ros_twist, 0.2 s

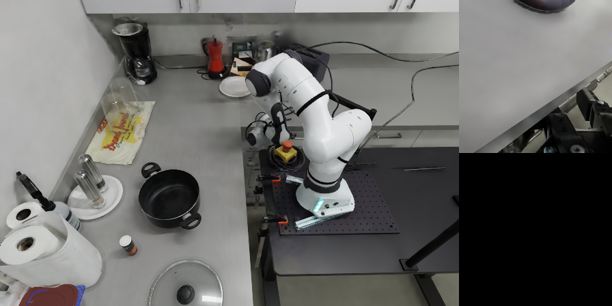R -37 -532 -71, -76 -51 -39, -64 63 44, 29. Camera 349 607 1000, -1 -68 -73, -100 2 0

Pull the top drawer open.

twist: {linear: {x: 0.004, y: 0.068, z: -0.002}, angular: {x: 0.23, y: -0.26, z: 0.10}}
gripper: {position: 0.030}
